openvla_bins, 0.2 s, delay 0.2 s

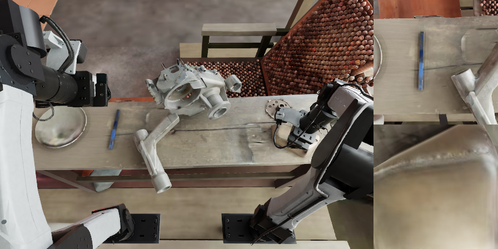R 371 42 725, -7 44 89, 48 -77 42, 77. L -234 -69 478, 1 -1 100, 100 -2 -1, 98. Camera 696, -1 -46 -89

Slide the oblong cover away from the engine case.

128 129 127 128 128 128 191 128 128 128 128 128 128 255
